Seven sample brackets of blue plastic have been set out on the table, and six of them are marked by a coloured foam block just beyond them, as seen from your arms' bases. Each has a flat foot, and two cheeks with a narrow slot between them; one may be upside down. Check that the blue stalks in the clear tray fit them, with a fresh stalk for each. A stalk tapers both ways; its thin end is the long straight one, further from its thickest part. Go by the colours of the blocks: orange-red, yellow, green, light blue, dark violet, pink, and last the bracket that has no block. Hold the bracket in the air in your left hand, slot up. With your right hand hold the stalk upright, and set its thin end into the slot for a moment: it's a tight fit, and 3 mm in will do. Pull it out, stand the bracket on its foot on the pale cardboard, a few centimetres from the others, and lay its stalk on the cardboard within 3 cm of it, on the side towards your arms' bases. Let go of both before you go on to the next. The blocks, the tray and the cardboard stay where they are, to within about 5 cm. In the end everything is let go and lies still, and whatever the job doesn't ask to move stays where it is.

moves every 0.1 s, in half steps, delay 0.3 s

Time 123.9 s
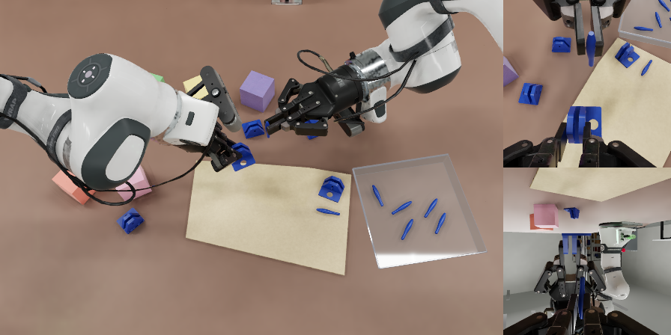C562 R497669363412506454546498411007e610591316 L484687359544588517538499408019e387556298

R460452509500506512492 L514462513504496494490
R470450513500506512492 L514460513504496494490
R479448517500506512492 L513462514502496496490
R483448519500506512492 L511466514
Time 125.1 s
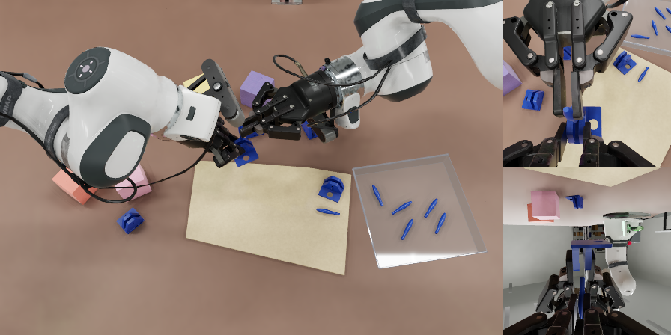C562 R488666362411501455545499411007e606595316 L485682360545588519538500408019e387555295

R504498496 L506486512
R502500492 L506490510
R502500492 L506494508
R502502494 L506498504
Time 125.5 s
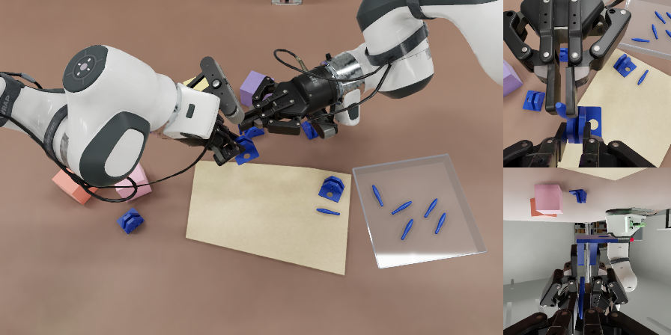C562 R488665363411500455545499411007e607595317 L486680360545587519540500408019e386554295

R502502494 L504500502
R502502496
R502502496
hold
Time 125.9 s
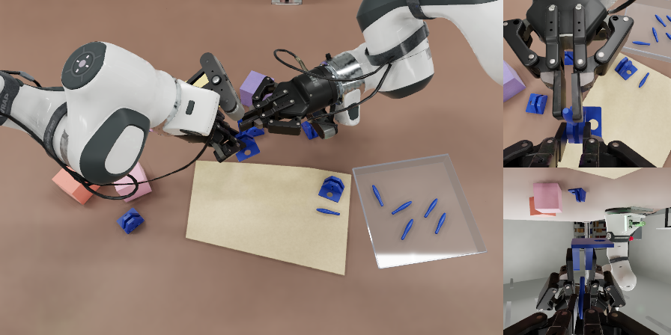C562 R488664363411499455545499411007e607595317 L486679361546587520539500408019e386554295

hold
hold
hold
hold
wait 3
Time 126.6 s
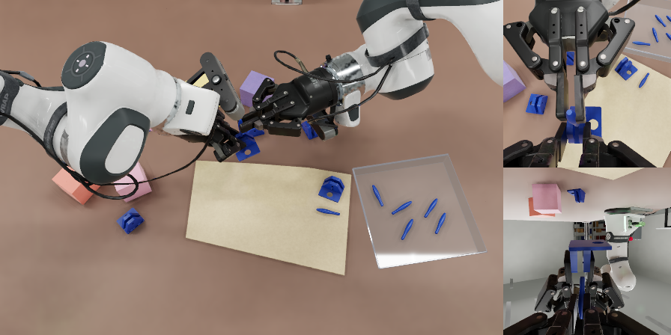C562 R488665363411499455545499411007e607595316 L486679361546587520539500408019e386554295

hold
hold
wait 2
L502496498
L500490496
